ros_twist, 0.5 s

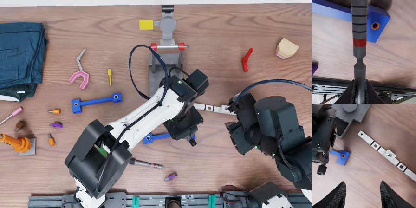R 203 -148 229, 52 27 -81, 51 -86 3, 35. L 200 -44 97, -29 -28 -92, 48 -87 12, 9. Camera 22 55 891, 33 0 -94, -1 -100 0

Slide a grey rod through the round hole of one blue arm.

right_twist: {linear: {x: -0.004, y: 0.159, z: -0.105}, angular: {x: -0.04, y: 0.09, z: 0.80}}
right_gripper: {position: 0.036}
left_twist: {linear: {x: 0.035, y: 0.072, z: -0.009}, angular: {x: -0.25, y: 0.51, z: 0.75}}
left_gripper: {position: 0.000}
